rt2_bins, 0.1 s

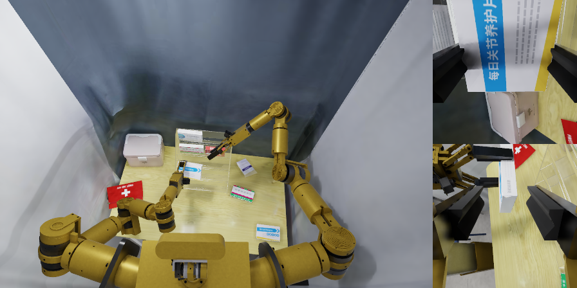R 482 -37 384, -27 74 -62, 78 -21 -59, 46. L 449 99 282, 73 -10 -68, -67 10 -74, 72. Camera -111 -49 1466, 52 -1 -86, 1 -100 2

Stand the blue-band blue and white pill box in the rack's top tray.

0 128 128 128 128 128 128 124 129 122 133 128 123 126 72
